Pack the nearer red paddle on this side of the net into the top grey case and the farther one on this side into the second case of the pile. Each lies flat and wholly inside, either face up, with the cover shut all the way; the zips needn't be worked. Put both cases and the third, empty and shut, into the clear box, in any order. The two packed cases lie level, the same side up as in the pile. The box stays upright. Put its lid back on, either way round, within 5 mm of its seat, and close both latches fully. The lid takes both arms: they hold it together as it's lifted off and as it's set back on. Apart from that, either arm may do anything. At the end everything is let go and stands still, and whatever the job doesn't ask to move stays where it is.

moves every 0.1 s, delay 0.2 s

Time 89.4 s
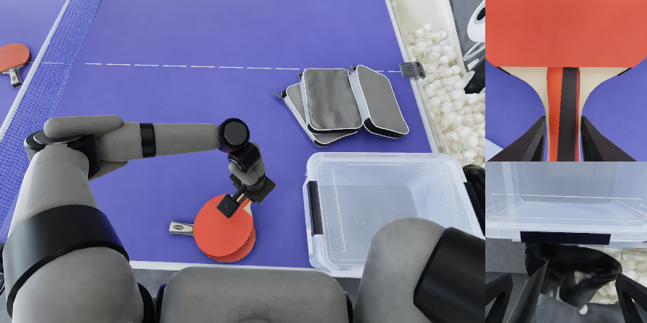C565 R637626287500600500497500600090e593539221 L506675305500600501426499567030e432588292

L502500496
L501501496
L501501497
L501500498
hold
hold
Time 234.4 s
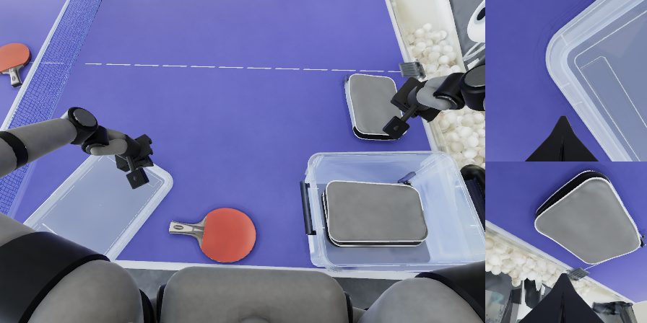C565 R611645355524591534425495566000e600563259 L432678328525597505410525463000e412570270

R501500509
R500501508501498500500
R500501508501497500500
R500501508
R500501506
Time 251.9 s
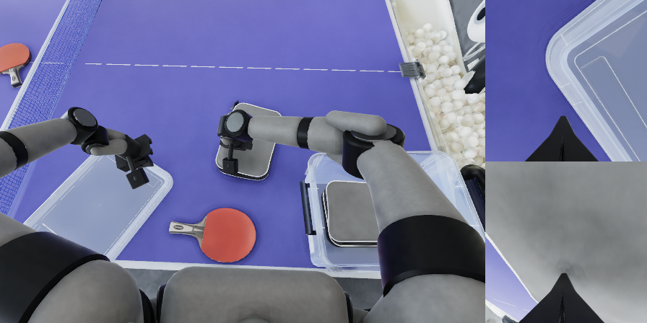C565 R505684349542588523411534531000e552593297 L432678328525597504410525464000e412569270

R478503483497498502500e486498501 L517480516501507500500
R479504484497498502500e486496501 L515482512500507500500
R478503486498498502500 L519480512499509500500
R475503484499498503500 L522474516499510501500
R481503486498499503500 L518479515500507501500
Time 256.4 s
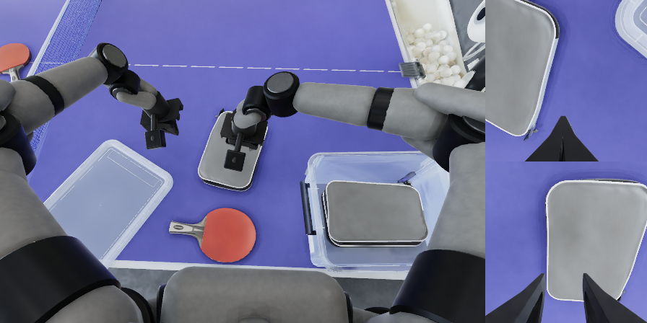C565 R504656330501600500403501523032e574570288 L456661344524597493403523494000e425569284

R518527509500500497484 L514528511
R522534510499501496492 L517532514
R515524505 L515526506
R511523505499500499485 L514525506
R513528507500499498485 L514528510
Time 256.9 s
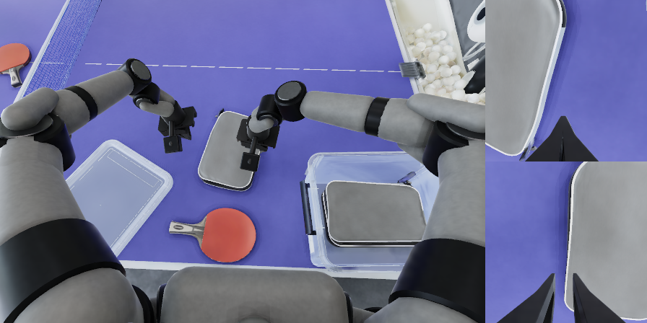C565 R513668335506600498403506525016e574576289 L462675347524597492403523494000e430579291

R516533508 L515530511
R511535504 L517535503
R504537503499500499500 L515536503
R501527499 L510525502
R498527497 L507511500
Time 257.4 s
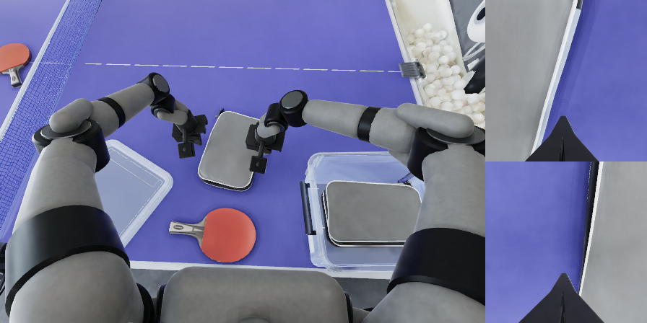C565 R518682339507600499403507525000e573584290 L467688351523597493403523494000e436588295

R497532501 L503501502
R491525501 L507499504
R485511500 L514499502
R486500503 L513499501
R489499503 L510499500
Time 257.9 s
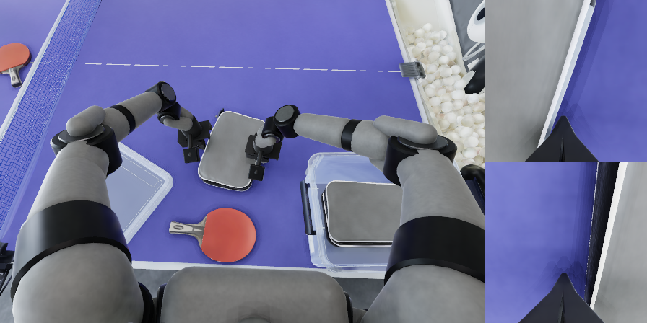C565 R516693338508600497403508524000e569591292 L469692350523597493403523493000e438592296

R491494501 L510498500
R492490500 L510498500
R492485500501499505500e511496497 L510498500
R492482501502500510500 L511499500
R492482501504500516500 L511499499
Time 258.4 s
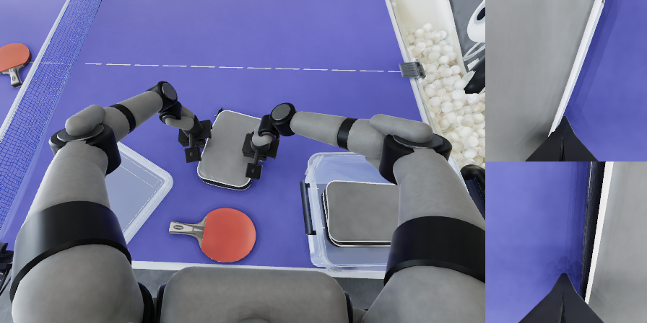C565 R516691339508600498403509524000e569591292 L469692351522597493403521493000e438592296

R491483499505499520500 L509499499
R490482501505499521500 L507498500
R489481502505500521500 L504499500
R486480501504500521500 L502500500
R485481499504499521500 L502500500
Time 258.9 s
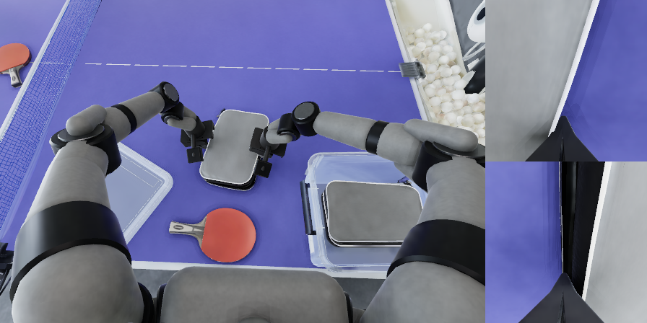C565 R515683340482598506405481525000e579588287 L471692350523597493403523494000e438592296

R483481499504498521500
R482481499504499521500
R480482499503499519500
R477482498503498517500
R472480499500498504500 L495498502
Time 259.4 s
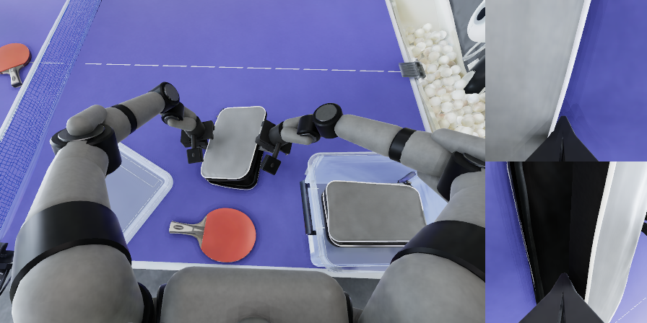C565 R511674342451586514417449522000e586587282 L471692350523597493403522494000e438592296

R473479502498499491500 L481498504
R480484504499500491500 L477500503500499503500
R477483505499499492500 L469501503500499504500
R479486505497501487500 L462498505500499504500
R475482507498501487500 L459498506500498504500
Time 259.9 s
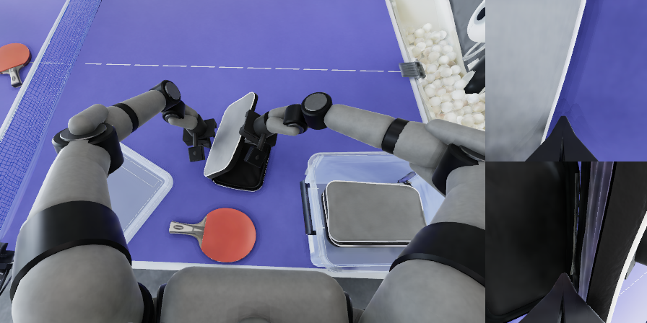C565 R499664342449585512417447519000e583585285 L473691351527596493404526496000e439592296

R470479508499500490500 L460499504500499504500
R471483507498500491500 L462499503500499503500
R475487507498501493500 L465500501499498503500
R471488507499500495500 L471502499499498504500
R469491508499501495500 L475502498499499504500
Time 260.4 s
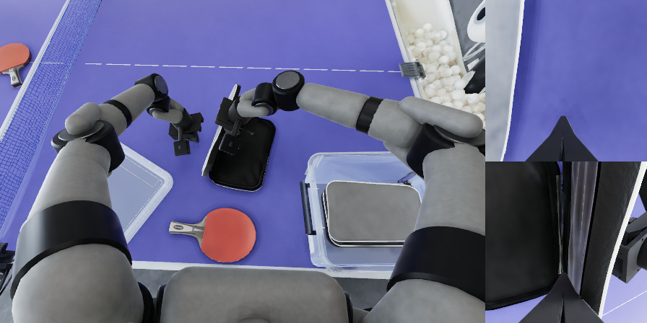C565 R487656345464593508409463522000e573582291 L462688355526596495404526496000e439591297

R469492507499501496500e473507511 L479502499499499503500
R465495505e472510510 L480502498499499503500
R465502507 L484503497499499503500
R467507506 L485503496498499503500
R493503495499500496514 L485503496498499503500
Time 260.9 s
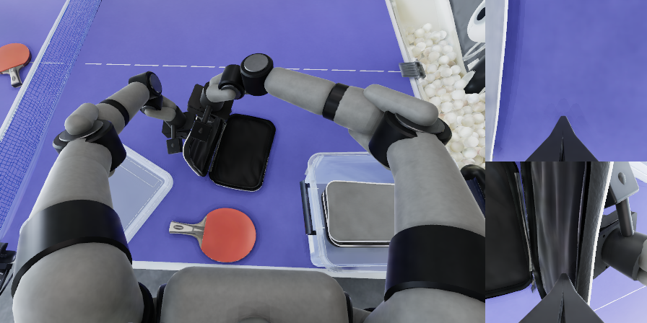C565 R471650350468595508408467522000e561582296 L458687356526596495403526496000e439592297

R519500485499500492513 L485503497499499503500e494502497
R535501486498501491511 L485504496499499504500e492502497
R536500488498502491513 L487503496499499504500
R536499485498502491513 L492502498
R532499484498501491508 L497500499
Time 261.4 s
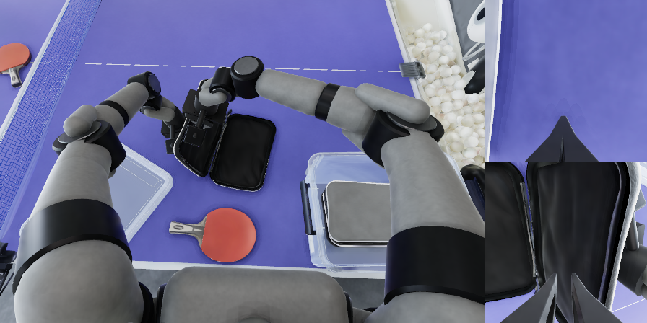C565 R473651345476597506406475522015e559581296 L456688356525597494403524495000e439593297

R533499487499501491514 L498500500
R533499486499501491513
R531499485498502492508
R521499492499502495500
R518500494499501495514
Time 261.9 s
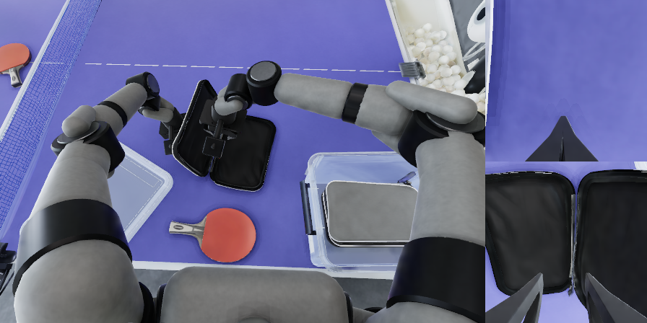C565 R487650337488599503403488522037e568575292 L455688355524597494403523495000e438593297

R517501492498501495514
R517501491498501495508
R514501494499501496500
R512501495499501496500
R511501495499501496500
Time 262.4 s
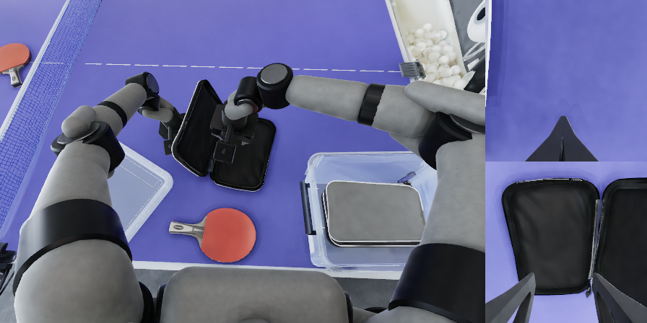C565 R494649333494600501403494523050e572571290 L455688355523597494403523494000e438593297

R510501495499501497500
R509501496499501497500
R510501496499501497500
R509501496499501497500
R506501497
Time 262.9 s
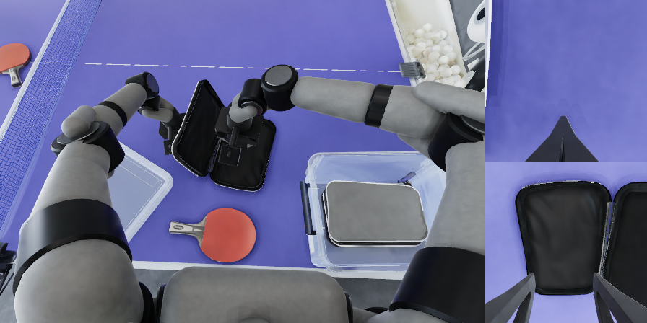C565 R498649331497600501403497523050e574569288 L455688355523597494403523494000e438593297

R504501499
R503502499
R503502499
R503502499
R502502499
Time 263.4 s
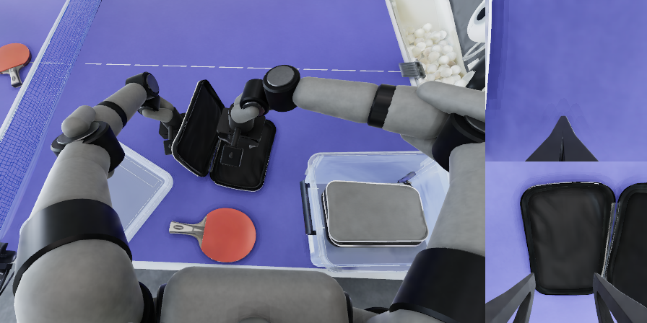C565 R499649330498600500403498523050e574569288 L455688355524597494403523495000e438593297

hold
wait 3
R507505487500494500500
R514510475500488500500
R515510474500486500500
R514508478501487501500
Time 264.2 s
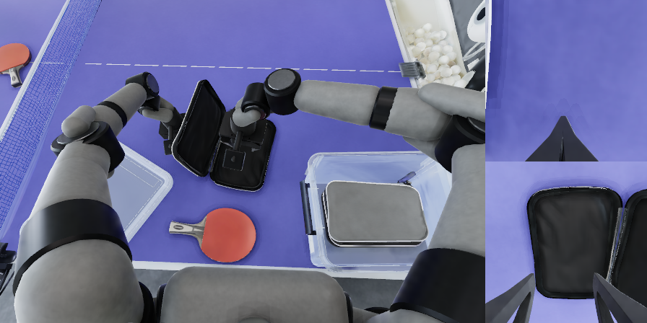C565 R501651326500600499402501519050e576569287 L455688355523597494403523495000e438593297

R514508475502485502500
R513509475501486501500
R510509476501485501500
R507510474501482502500
R503513469500479502500
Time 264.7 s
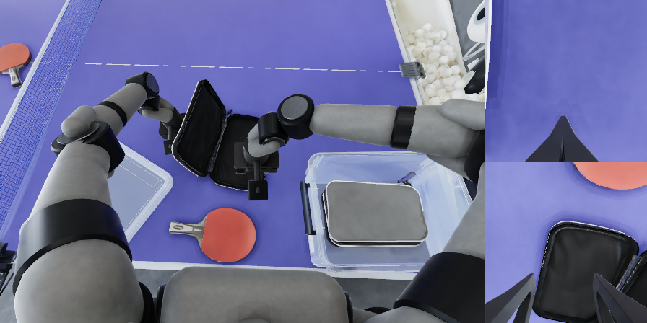C565 R509657313501600500400501495050e581567282 L455688355523597494403523495000e438593297

R498512473501479502500
R487511477501479503500
R481512478501479503500
R472511482502479504500
R467510482501479504500
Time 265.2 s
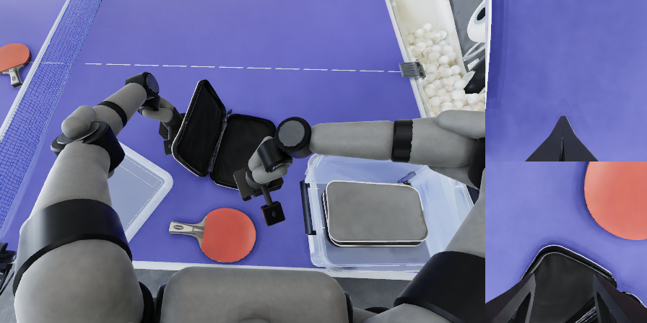C565 R508662302499600503407501463050e582569281 L455688355523597494403523495000e438593297

R464510485501479504500e478523518
R463511486501479504500e476525518
R464511488502479504505
R463509487502479504505
R462509488501479504500
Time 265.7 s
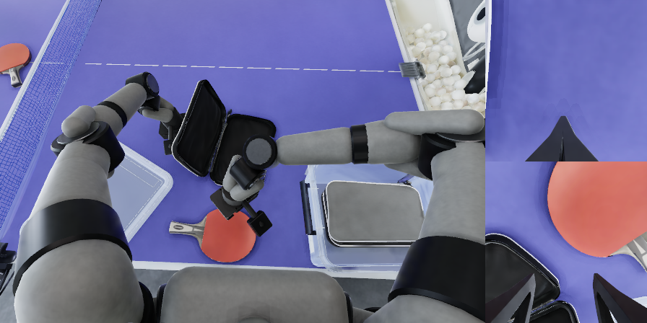C565 R493668294493600505426499433051e572578289 L455688355523597494403523495000e438593297

R462509488501479504500
R462509487502479504500
R462509486502479504500
R477505490500487503500
R480504491500489502500
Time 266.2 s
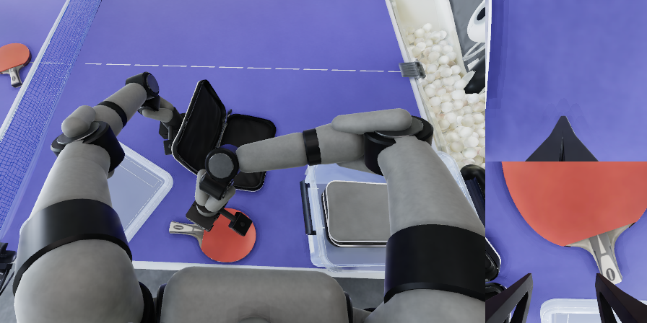C565 R475673290486599506454499411054e558587296 L455688355523597494403523495000e438593297

R481506493501487502500
R476506491501487502500
R486503492499492501500
R490503495500493501500
R491504496500493501500
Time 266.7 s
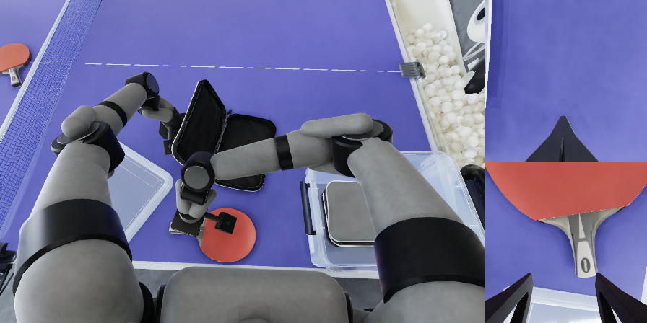C565 R464675287482598505473500404054e548592297 L455688355523597494403523495000e438593297

R490504496500493501500
R491503495500494500500
R493503497500495500500
R494502496500495500500
R494502496500495500500
